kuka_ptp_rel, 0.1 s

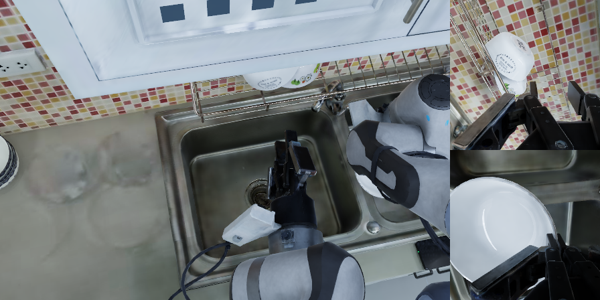R joints -42 -2 21 -142 -3 151 75, 483 -434 174, 17 -10 -98, 98 -4 17, 4. L joints -15 -21 -41 -143 113 136 -34, 428 -152 413, 98 -17 -6, 0 -31 95, 40. Camera 141 18 1113, 38 -8 -92, -20 -98 0

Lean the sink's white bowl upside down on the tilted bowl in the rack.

R: PTP_REL {A1 1.13, A2 -0.86, A3 -0.51, A4 -0.27, A5 2.02, A6 -0.67, A7 -0.93}
R: GRIP(0.4)
L: PTP_REL {A1 -0.12, A2 0.09, A3 0.12, A4 -0.05, A5 0.39, A6 -0.12, A7 -0.29}
L: GRIP(39.9)
